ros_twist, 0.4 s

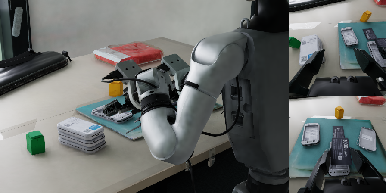R 294 3 48, 81 1 -58, 3 -100 3, 47. L 276 161 74, 83 0 -56, 1 -100 0, 74. Camera -626 849 550, 71 -60 -37, -65 -76 0

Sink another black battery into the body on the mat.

right_twist: {linear: {x: -0.011, y: 0.002, z: -0.013}, angular: {x: 0.00, y: 0.00, z: 0.00}}
right_gripper: {position: 0.037}
left_twist: {linear: {x: -0.001, y: 0.000, z: -0.001}, angular: {x: 0.00, y: 0.00, z: 0.00}}
left_gripper: {position: 0.075}
